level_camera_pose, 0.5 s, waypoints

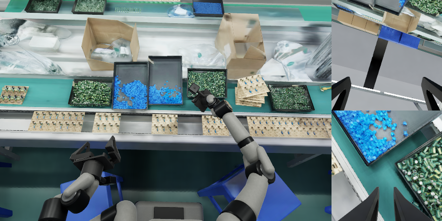R 166 985 581, -45 76 46, 57 -15 81, 19. L -203 683 240, -1 37 93, -95 30 -13, 89. Camera 1064, 1 88 47, 100 -2 0
R542746395455576546557485581019 L449671310499537593405530487089

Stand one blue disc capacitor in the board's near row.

R510745411468551580590492542019
